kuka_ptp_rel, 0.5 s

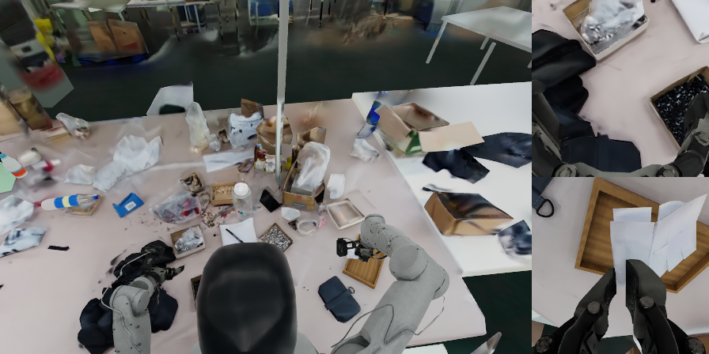R joints 39 -47 -80 -72 -29 -47 11, 441 -480 122, 2 -1 -100, 97 -23 3, 8. L joints 88 -74 -112 -117 58 -26 -64, 453 350 190, 77 -20 -61, -27 -96 -2, 120. Camera -62 -44 1230, 68 -3 -73, -8 -100 -3

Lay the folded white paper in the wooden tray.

R: PTP_REL {A1 -9.56, A2 0.90, A3 -0.13, A4 9.81, A5 15.82, A6 3.25, A7 5.54}
R: GRIP(0.0)
